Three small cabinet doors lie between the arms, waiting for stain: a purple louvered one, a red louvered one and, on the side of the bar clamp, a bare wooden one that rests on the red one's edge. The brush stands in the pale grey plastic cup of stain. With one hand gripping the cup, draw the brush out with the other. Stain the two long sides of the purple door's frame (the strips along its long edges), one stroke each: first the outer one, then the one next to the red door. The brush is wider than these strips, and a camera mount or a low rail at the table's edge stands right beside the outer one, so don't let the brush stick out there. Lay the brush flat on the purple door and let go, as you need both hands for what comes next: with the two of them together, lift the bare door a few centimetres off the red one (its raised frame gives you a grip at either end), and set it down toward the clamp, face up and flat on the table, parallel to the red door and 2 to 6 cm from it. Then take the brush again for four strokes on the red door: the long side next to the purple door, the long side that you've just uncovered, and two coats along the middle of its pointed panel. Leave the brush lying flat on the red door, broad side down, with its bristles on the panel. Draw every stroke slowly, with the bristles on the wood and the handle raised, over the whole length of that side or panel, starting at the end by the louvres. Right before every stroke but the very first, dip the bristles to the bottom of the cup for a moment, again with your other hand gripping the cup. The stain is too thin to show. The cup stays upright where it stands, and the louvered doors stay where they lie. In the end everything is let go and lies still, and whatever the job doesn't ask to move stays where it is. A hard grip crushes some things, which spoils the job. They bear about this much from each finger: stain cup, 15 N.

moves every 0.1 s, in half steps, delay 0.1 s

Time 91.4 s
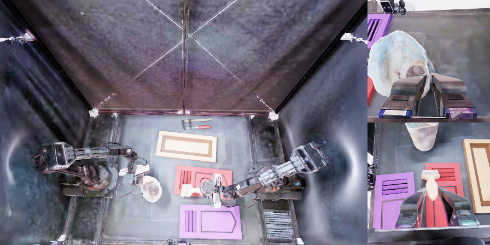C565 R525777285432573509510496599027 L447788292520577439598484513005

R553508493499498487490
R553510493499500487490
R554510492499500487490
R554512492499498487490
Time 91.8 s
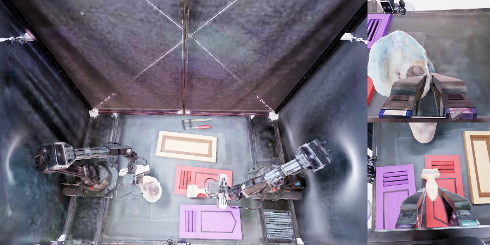C565 R532776284435576509510496599027 L447788292520577439598484513005

R554512492501498489490
R553510493499500490490
R553510493499498490490
R553512493499498490490
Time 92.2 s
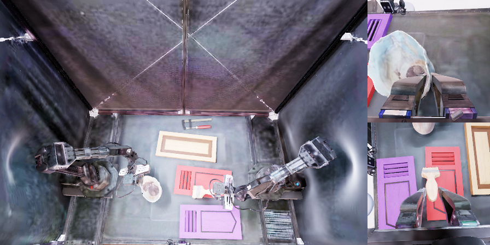C565 R540776283439579509510497599027 L447788292520577439598484513005

R553512496501498489490
R553512493501498489490
R553512496501500489490
R551514494501498489490
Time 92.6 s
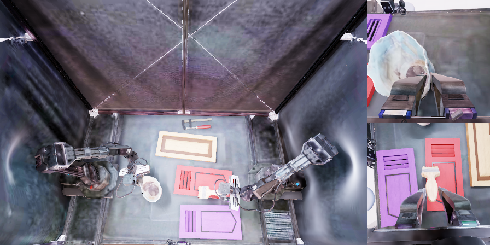C565 R547776282443581508510497599027 L447788292520577439598484513005

R551512494501498489490
R553514496501500489490
R553514496502498490490
R553514496502500490490
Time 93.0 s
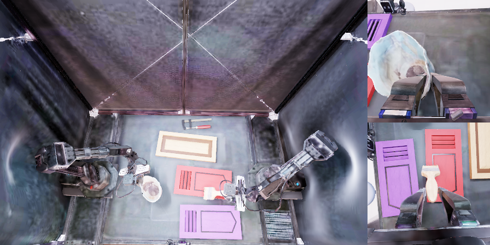C565 R555776281446584508509497599027 L447788292520577439598484513005

R553514496501500489490
R551514497501500489490
R551514497501500489490
R551514497502500490490
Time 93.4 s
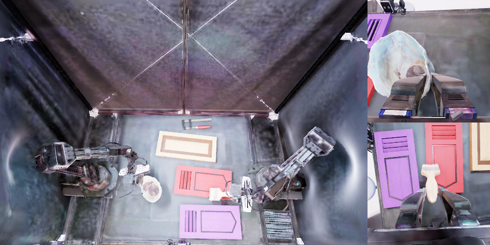C565 R562776280449586507510497599027 L447788292520577439598484513005

R551514497502498490490
R551514500503498489490
R551514500503500489490
R548514500502500490490
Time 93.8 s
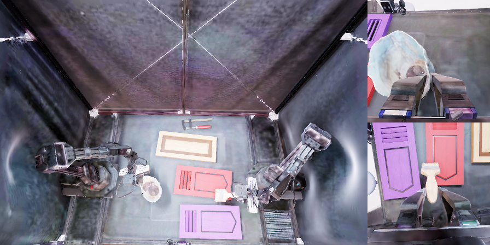C565 R570775279453588507510498599027 L447788292520577439598484513005

R550514499502498490490
R551514500502500490490
R549514501505500490490
R547514501505498490490
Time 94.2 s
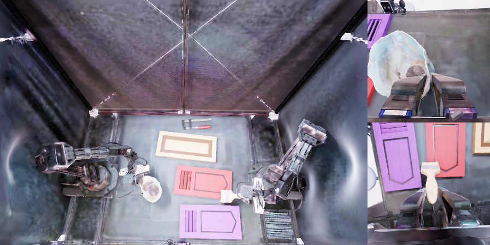C565 R577775278456590506510499599027 L447788292520577439598484513005

R534512502505498493490
R528514504505498493490
R525514504505500493490
R525514504506500495490
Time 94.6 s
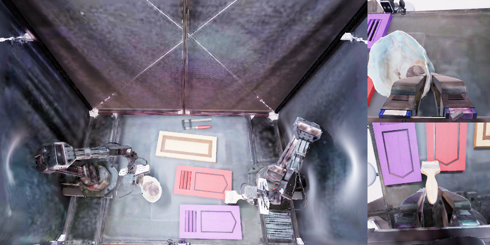C565 R582775278458591505510499600027 L447788292520577439598484513005

R527514506506500495490
R521512505506498495490
R518512505504498496490
R520512504504500496490
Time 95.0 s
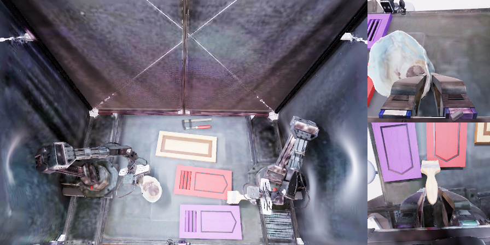C565 R585775277460591505510499600027 L447788292520577439598484513005

R520512504504500496490
R514512506504498496490
R508512506506500498490
R507514507506500498490
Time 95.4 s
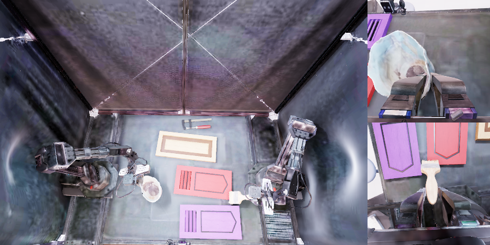C565 R587775277461592505510499600027 L447788292520577439598484513005

R505514509506500498490
R507514507506498498490
R504512507506498498490
R502508506
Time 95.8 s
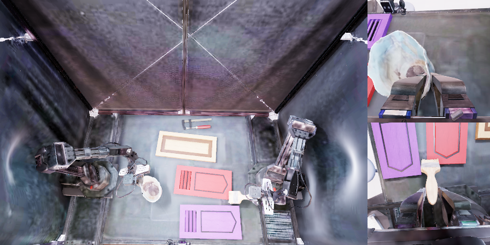C565 R587776277461592505509498600027 L447788292520577439598484513005

R501506504
hold
hold
hold
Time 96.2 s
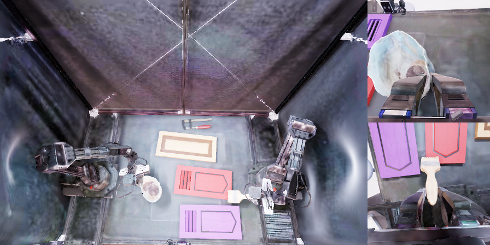C565 R588777278462592506509497600027 L447788292520577439598484513005

R500478500501502501490
R500458500500504503490
R481432490497512500490
R463414479494520500490
R440426481493524498490
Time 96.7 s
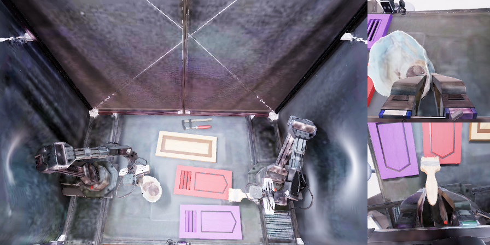C565 R586771278463592510513495599027 L447788292520577439598484513005

R429442483493522495490
R444462488493516498490
R441464491492512500490
R433460490490506501490
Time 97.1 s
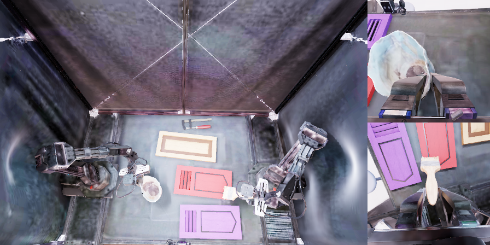C565 R577763277468594514524494597027 L447788292520577439598484513005

R429462496490508501490
R425460500489504502490
R423456501489498502490
R416452505488498505490
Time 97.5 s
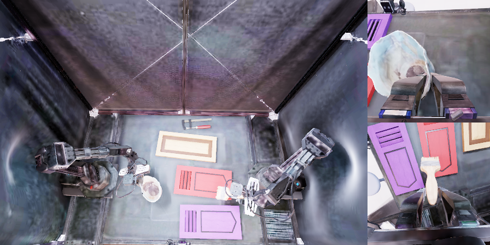C565 R566760277471595512525495597027 L447788292520577439598484513005

R414454509488494508490
R416452511488490511490
R420454512489490512490
R418454514491486516490
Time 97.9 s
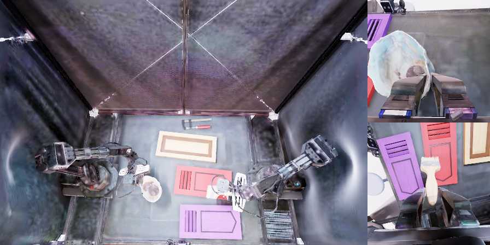C565 R552755280471595507520498598027 L447788292520577439598484513005

R417454515492482518490
R425456516492482518490
R424454517493482519490
R418454517495480521490
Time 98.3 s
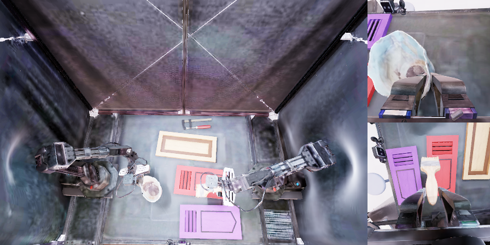C565 R540752283466594501508501600027 L447788292520577439598484513005

R423456513496482520490
R421458511496486520490
R417458509498486518490
R419458511498486518490
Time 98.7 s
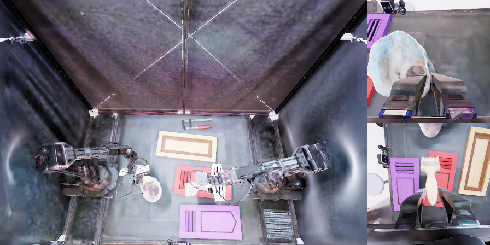C565 R525750287461592497494501600027 L447788292520577439598484513005

R417456509498490515490
R413456508499494514490
R416456505498496513490
R418456501498498510490
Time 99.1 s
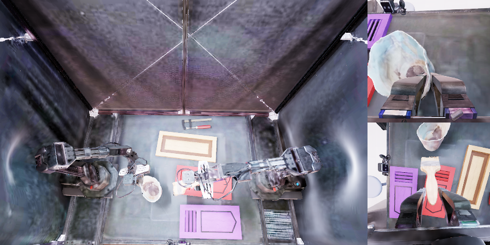C565 R513749288459591496489500599027 L447788292520577439598484513005

R415454501498500507490
R441458499497500505490
R440458502497502505490
R431460500498504504490
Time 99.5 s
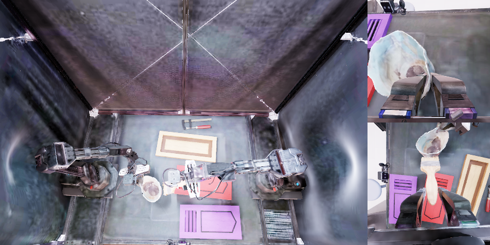C565 R500748289461592496488500599027 L447788292520577439598484513005

R421474501498504504490
R423486501498504504490
R440482502497504505490
R450494501497504505490
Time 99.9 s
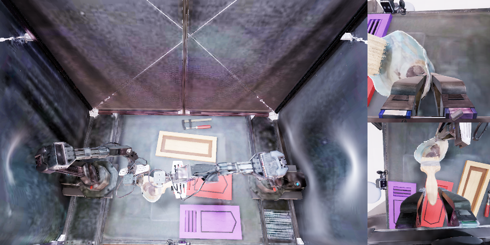C565 R487753289466594497490499599027 L447788292520577439598484513005

R452504503497504505490
R460502501497502505490
R460506501497502505490
R455510500498504507490
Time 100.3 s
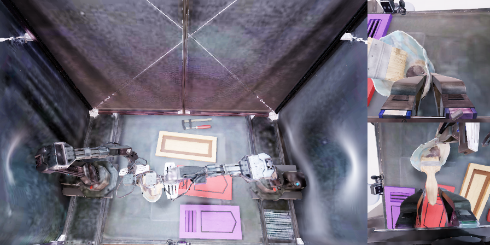C565 R481761289470595498490500600027 L447788292520577439598484513005

R462502499498502507490
R462480499496502520490
R459464499494502529490
R457452500494502538490
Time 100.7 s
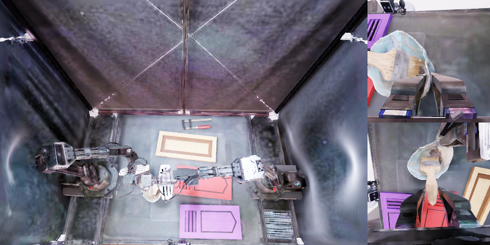C565 R475770289470595498491499600027 L447787292520577439598484513005

R460442501493502541490
R465430499495502542490
R467420502496502541490
R483430502497502524490
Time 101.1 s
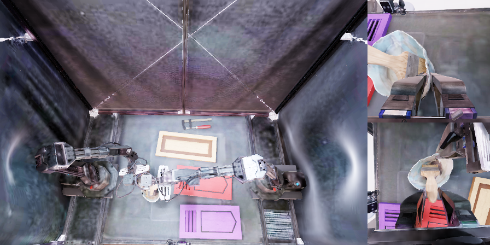C565 R469772289454589496491500600027 L447788293520577439598485513005

R497438500498502510490
R507448499499500501490
R506454495499500499490
R505464493497500497490
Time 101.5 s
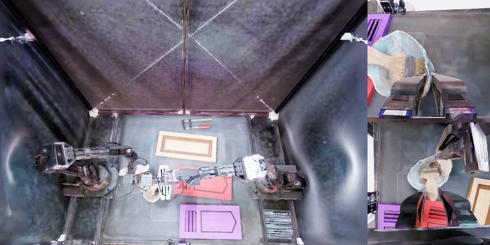C565 R470772289457590496491499600027 L447788292520577439598484513005

R500470492497500497490
R495468491499500501490
R492474494498500504490
R492476494498502504490
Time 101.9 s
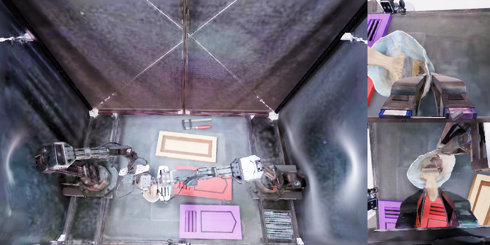C565 R471774288464593496490500600027 L447788292520577439598484513005

R493474498
R495480497500502503490
R495486497499500501490
R495490497499500501490
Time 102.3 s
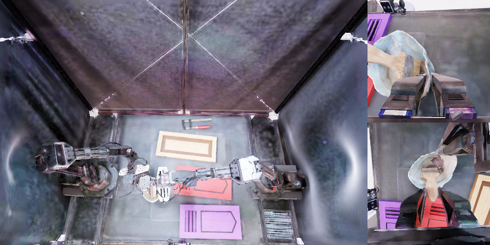C565 R471774288464593496490500600027 L447788292520577439598484513005

R496494496500500500490
R497490500
R499488499
R499488501
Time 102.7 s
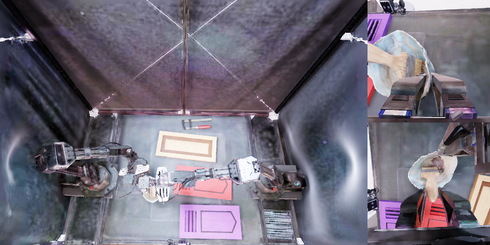C565 R470775288465594497490500600027 L447788293520577439598485513005

R499488501
R499488499
R499490499
R499488499
R499490499
R499488499
R499488499
R499488499
R499490499
R499490499
R500474500498500507490
R500456500498498510490
R499440501498498513490
R500422503501496516490
R514396504499496523490
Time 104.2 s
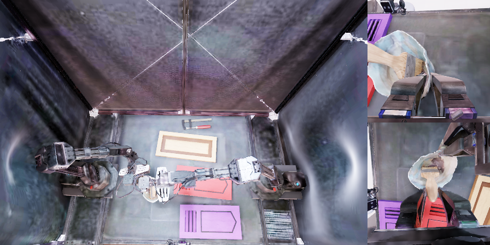C565 R470775288465594497489500599027 L447787292520577439598484513005

R527370506497498530490
R542340505495500539490
R552328507493502544490
R564340518493502544490
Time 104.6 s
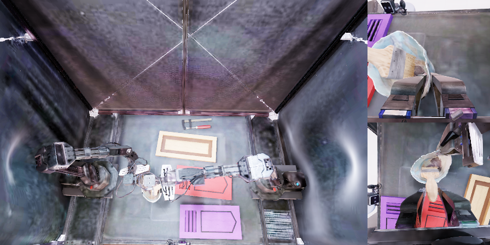C565 R476764288456590496488499599027 L447787292521577439598484513005

R573352531493504541490
R574388547493506531490
R569420556492508524490
R561440556493508519490
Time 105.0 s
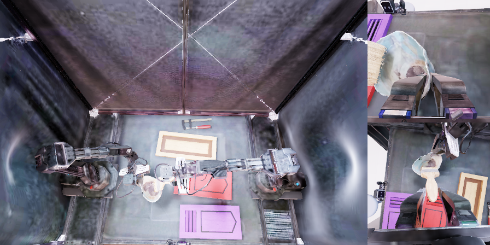C565 R488749294444583495489499599027 L447787292520577439598484513005

R559448554493510519490
R561454553495510518490
R562454555495510518490
R561462556495512518490
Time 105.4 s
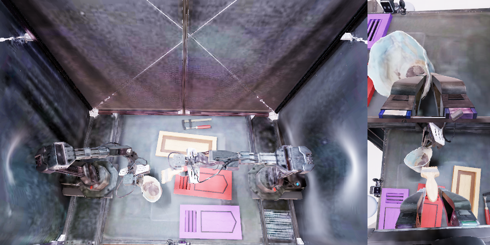C565 R500748306441580496495502600027 L447788292520577439598484513005

R562470555495514518490
R557474549495514518490
R546496537496512517490
R538516531498512515490
